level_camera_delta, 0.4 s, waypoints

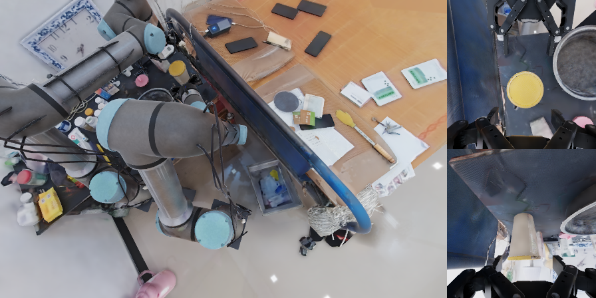R -339 781 538, -43 43 79, -88 0 -47, 87. L -386 734 636, 0 100 0, -88 0 -47, 88. Camera 909, -18 95 25, 98 19 0

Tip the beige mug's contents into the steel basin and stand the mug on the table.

R502499501502499500501 L500504500499500500500
